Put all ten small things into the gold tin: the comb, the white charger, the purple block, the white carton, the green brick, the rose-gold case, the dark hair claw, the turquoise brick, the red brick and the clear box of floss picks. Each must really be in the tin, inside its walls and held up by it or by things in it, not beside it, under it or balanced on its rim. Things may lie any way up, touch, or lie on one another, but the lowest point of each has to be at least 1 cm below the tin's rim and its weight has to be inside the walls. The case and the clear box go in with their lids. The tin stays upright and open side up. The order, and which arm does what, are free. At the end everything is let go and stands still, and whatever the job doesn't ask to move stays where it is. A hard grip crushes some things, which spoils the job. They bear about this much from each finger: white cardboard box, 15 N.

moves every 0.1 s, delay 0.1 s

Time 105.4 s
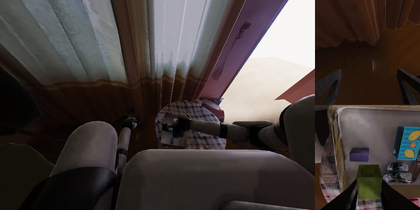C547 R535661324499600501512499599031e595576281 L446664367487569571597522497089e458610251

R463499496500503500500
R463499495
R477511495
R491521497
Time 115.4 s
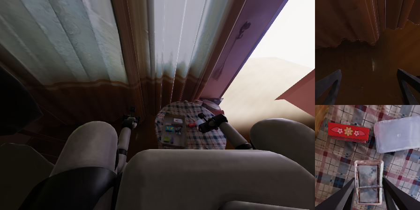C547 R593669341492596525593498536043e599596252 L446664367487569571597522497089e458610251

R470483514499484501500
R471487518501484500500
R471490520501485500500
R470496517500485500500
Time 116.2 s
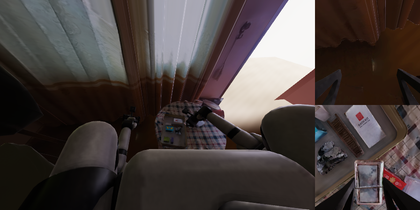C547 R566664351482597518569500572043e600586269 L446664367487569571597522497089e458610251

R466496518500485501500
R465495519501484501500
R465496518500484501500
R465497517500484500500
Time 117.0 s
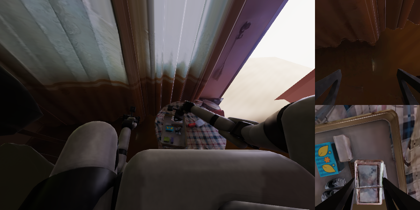C547 R541664364476597509532499595043e586580287 L446664367487569571597522497089e458610251

R463497515499484501500
R476507508499490500500
R489517503500497500500
R498523499
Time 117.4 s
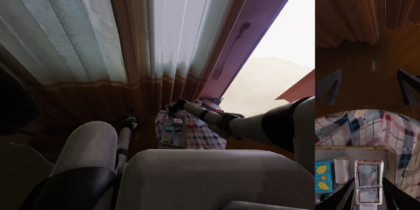C547 R529665370474596505515499599043e575579294 L446664367487569571597522497089e458610251

R504524497
R501518498
R496507500
R496505500
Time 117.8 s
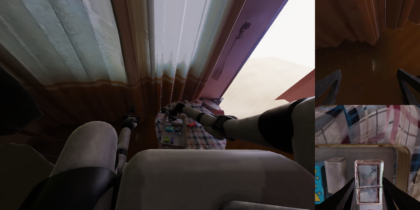C547 R530674368475597504516500599043e570581294 L446664367487569571597522497089e458610251

R498507501
R500509500
R499509498
R499508499
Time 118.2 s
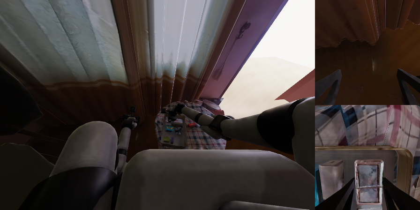C547 R530676369475597505516499599043e568581295 L446664367487569571597522497089e458610251

R500507500
R499505499
R498503498
hold
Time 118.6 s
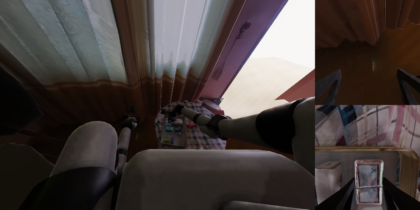C547 R530679369475597505516499599043e566582295 L446664367487569571597522497089e458610251

hold
hold
hold
hold
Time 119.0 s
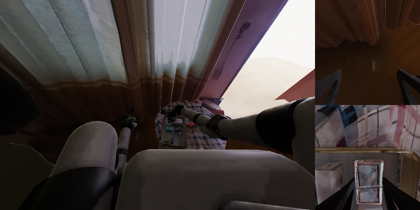C547 R530679369475597505516500599043e566582295 L446664367487569571597522497089e458610251

hold
hold
hold
R500498500499500500514
R500498501499500500508
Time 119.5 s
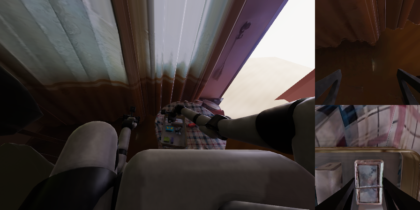C547 R530679369474597504516500599045e565582295 L446664367487569571597522497089e458610251

R500497501
R499497500
R505481500500498499500
R511465499500496498500
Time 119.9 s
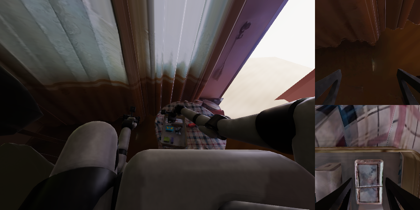C547 R529679368475597504516500599051e566581295 L446664367487569571597522497089e458610251

R524464500500494496500
R536475500499493493500
R540488495498493493522
R537492493498492494522
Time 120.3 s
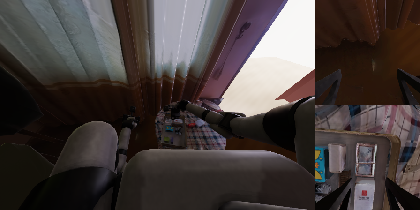C547 R538667369480598503507498600055e578577294 L446664367487569571597522497089e458610251

R535493493499491495514
R536493495500491495500
R537496495500491494500
R537498494499491494500
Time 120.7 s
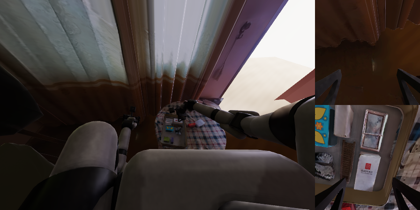C547 R553666366487599500494499600073e586573292 L446664367487569571597522497089e458610251

R536498494499491494500
R537497495500491494500
R538498494500491494500
R539499494500492494500
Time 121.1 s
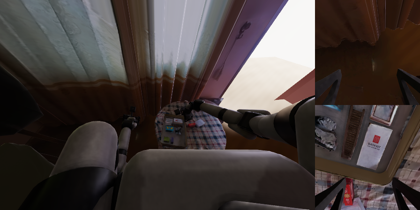C547 R563666365492600500482499598073e591570290 L446664367487569571597522497089e458610251

R539499494501492493500
R540499494501492493500
R539499495501491494500
R538498496501492494500
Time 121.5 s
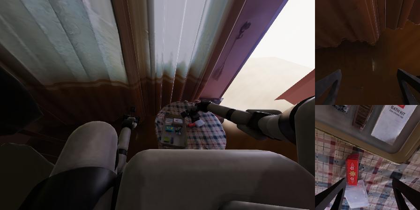C547 R577666363500600500470500595073e596567288 L446664367487569571597522497089e458610251

R536498496501493495500
R532497497502494496500
R526498497501495496500
R517498499501498497500
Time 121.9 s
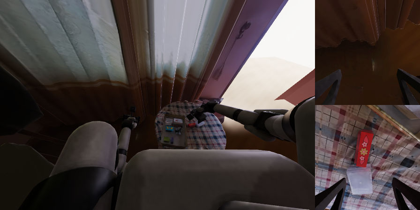C547 R589666361506600502460500592073e599565287 L446664367487569571597522497089e458610251

R513498500501498498500
R512497500501497498500
R515497499
R515497499501499498500
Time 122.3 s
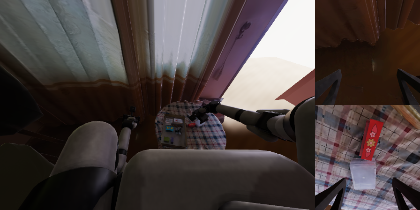C547 R593667361508600503457501590073e600564286 L446664367487569571597522497089e458610251

R512497500
R511497500501498498500
R510498499
R511498499500499499500
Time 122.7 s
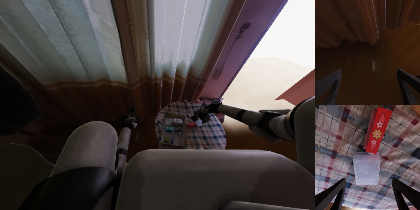C547 R596666360509599505455500589073e601564286 L446664367487569571597522497089e458610251

R509497499
R506497500
R502497501
R501497501
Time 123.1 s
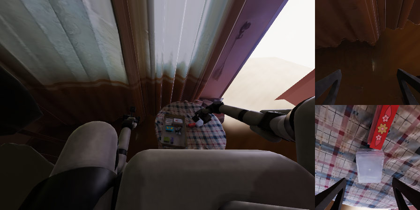C547 R598666360510599504454501589073e601564286 L446664367487569571597522497089e458610251

R502497501
R501497501
R501498501
R501498501
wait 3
R501505500
R501510500
R500515500
R495518498
R495518498
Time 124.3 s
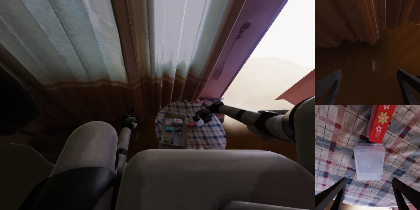C547 R601669362511599505455500589073e599565287 L446664367487569571597522497089e458610251

R496516498
R495515498
R495513497
R495512497
